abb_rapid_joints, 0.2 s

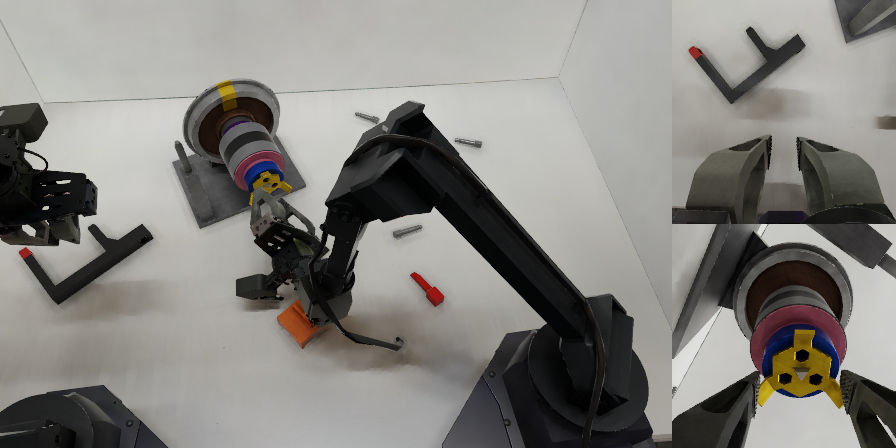R joints 58 50 33 41 -86 -127, 354 35 105, 95 30 2, -17 48 86, 52. L joints 1 -21 46 0 55 1, 259 295 204, 16 1 -99, -1 -100 -1, 21. Camera -119 -3 715, 56 -8 -83, -15 -99 -1
T_ROB_R: MoveAbsJ [58.4,49.5,33.5,41.4,-85.9,-126.9], vmax, fine, tool0;
T_ROB_R: g_MoveTo 52.3;
T_ROB_L: MoveAbsJ [1.4,-20.7,45.8,0.0,55.1,0.8], vmax, fine, tool0;
T_ROB_L: g_MoveTo 21.0;

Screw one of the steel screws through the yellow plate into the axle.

T_ROB_R: MoveAbsJ [60.2,48.9,36.2,42.5,-87.2,-125.2], vmax, fine, tool0;
T_ROB_R: g_MoveTo 52.4;
T_ROB_L: g_MoveTo 21.5;
